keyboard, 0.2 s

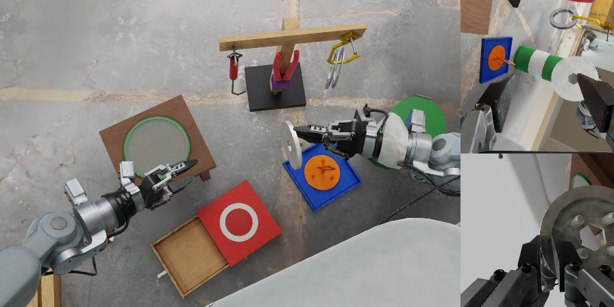R 137 856 259, -96 16 22, 6 93 -37, 12. L -80 910 189, 77 39 50, 20 -90 39, 59. Camera 1200, 0 97 24, 100 0 0

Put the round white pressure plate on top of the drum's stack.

R> a19 f3 s4 k1 j2 x12
